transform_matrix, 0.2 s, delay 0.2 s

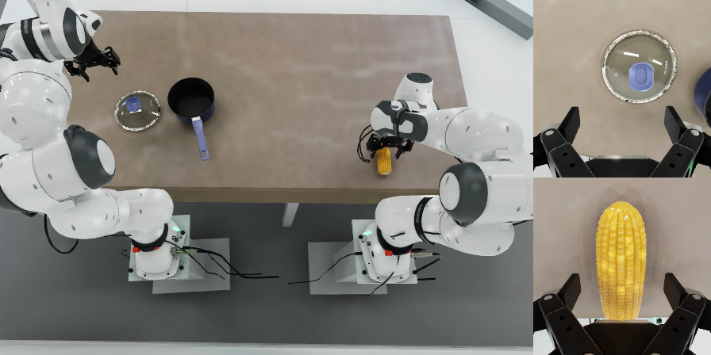R 266 -398 25, -29 1 -96, -2 -100 0, 87. L 445 556 222, 0 1 -100, 30 -95 -1, 87. Camera -227 22 1171, 33 0 -94, 2 -100 1
right matrix: 0.956 -0.018 -0.292 0.266 -0.016 -1.000 0.010 -0.398 -0.292 -0.005 -0.956 0.025; gripper: 0.087
left matrix: 0.954 0.301 0.000 0.445 0.301 -0.954 0.005 0.556 0.001 -0.005 -1.000 0.222; gripper: 0.087

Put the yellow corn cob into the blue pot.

right matrix: 0.952 -0.017 -0.306 0.268 -0.015 -1.000 0.010 -0.397 -0.306 -0.005 -0.952 0.022
left matrix: 0.954 0.300 0.001 0.445 0.300 -0.954 0.004 0.556 0.003 -0.003 -1.000 0.222
